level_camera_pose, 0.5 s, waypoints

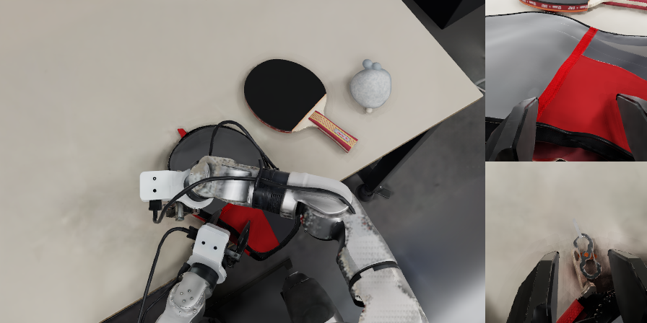R -130 820 212, -55 83 -5, -8 1 100, 30. L -15 809 184, 40 35 85, 91 -5 -41, 50. Camera 844, 0 94 34, 100 0 0
R467705303445583495492501600030 L496702296540535585591495459050

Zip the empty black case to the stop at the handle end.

R467708303445583495493502600029 L496706294540540582591495459050
